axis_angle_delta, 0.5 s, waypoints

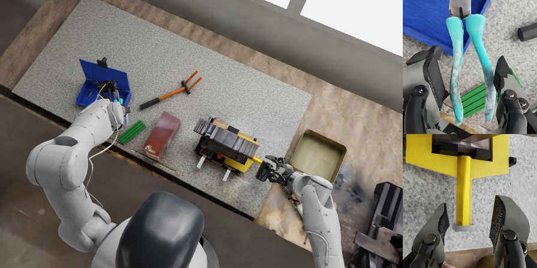R 489 -190 73, 25 71 -66, 93 1 37, 45. L 417 433 83, 34 27 -90, 60 -80 -1, 50. Camera 156 -79 1262, 26 14 -96, 46 -89 0

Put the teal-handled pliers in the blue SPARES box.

right position: 0.0 0.0 0.0; rotation: -0.66 0.44 0.60 0.1; gripper: 4.5
left position: 3.2 8.6 -1.1; rotation: 0.00 -0.03 1.00 35.7; gripper: 0.8
